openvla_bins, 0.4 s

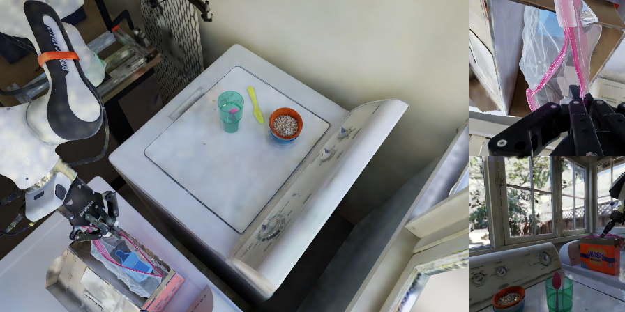R -270 178 745, 46 69 56, 46 -73 51, 1. Camera 984, 0 -45 -89

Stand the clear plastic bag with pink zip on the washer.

128 114 100 128 128 128 1
